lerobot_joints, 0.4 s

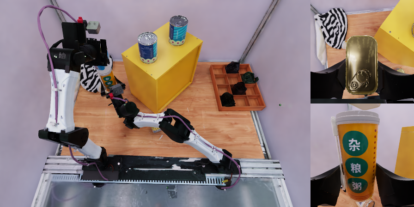R joints 67 149 113 75 33 -22, 355 267 271, 76 40 52, 47 -88 -1, 66. L joints -7 89 123 -70 -1 0, 363 267 411, 80 -9 -59, -11 -99 0, 52. Camera -176 7 939, 51 3 -86, 2 -100 -2
{"right_j1.pos": 67.4, "right_j2.pos": 149.5, "right_j3.pos": 112.8, "right_j4.pos": 74.6, "right_j5.pos": 32.5, "right_j6.pos": -22.3, "right_grip.pos": 74, "left_j1.pos": -6.9, "left_j2.pos": 89.4, "left_j3.pos": 123.1, "left_j4.pos": -69.7, "left_j5.pos": -0.6, "left_j6.pos": 0.2, "left_grip.pos": 59}

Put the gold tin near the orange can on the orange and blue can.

{"right_j1.pos": 67.4, "right_j2.pos": 149.6, "right_j3.pos": 112.5, "right_j4.pos": 74.1, "right_j5.pos": 32.8, "right_j6.pos": -22.2, "right_grip.pos": 53, "left_j1.pos": -6.1, "left_j2.pos": 84.0, "left_j3.pos": 110.4, "left_j4.pos": -61.2, "left_j5.pos": 0.8, "left_j6.pos": 0.5, "left_grip.pos": 39}
